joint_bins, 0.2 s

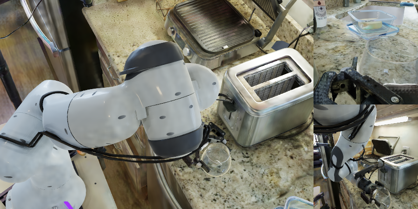R joints -45 53 56 -144 -116 63 -17, 440 -129 56, 32 -93 -18, -94 -33 1, 87. Camera 47 -547 1052, 25 55 -80, 91 -42 0

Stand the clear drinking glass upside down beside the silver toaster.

128 128 128 128 128 128 128 254
